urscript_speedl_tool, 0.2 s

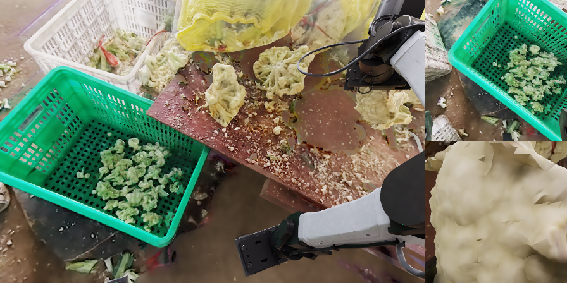R 466 365 351, 71 66 24, 69 -61 -39, 74. L -317 257 113, -16 88 46, 95 1 31, 98. Camera 566, 14 90 41, 99 -15 0

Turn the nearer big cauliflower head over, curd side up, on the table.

speedl(in_tool([-0.001, 0.059, -0.047, 0.41, -0.20, 0.49]), a=5) # right
rq_move(169) # right
speedl(in_tool([0.000, 0.000, 0.000, 0.00, 0.00, 0.00]), a=5) # left
rq_move(0) # left
